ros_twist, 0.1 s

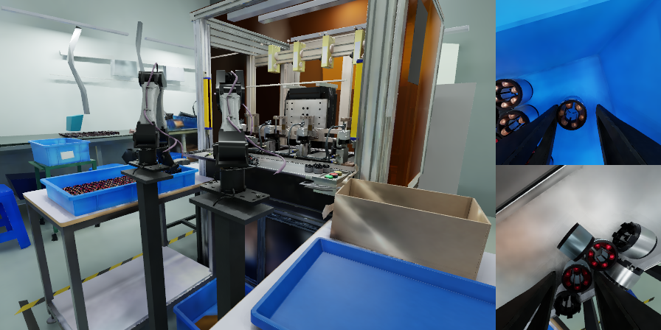R 372 117 158, 23 -11 -97, -45 -89 0, 49. L 230 417 27, 40 -10 -91, -21 -98 1, 48. Camera -444 -705 376, 71 67 -21, 69 -73 0

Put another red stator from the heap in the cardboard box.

right_twist: {linear: {x: 0.005, y: 0.002, z: 0.012}, angular: {x: 0.03, y: 0.00, z: 0.01}}
right_gripper: {position: 0.045}
left_twist: {linear: {x: 0.000, y: 0.000, z: 0.000}, angular: {x: 0.00, y: 0.00, z: 0.00}}
left_gripper: {position: 0.049}
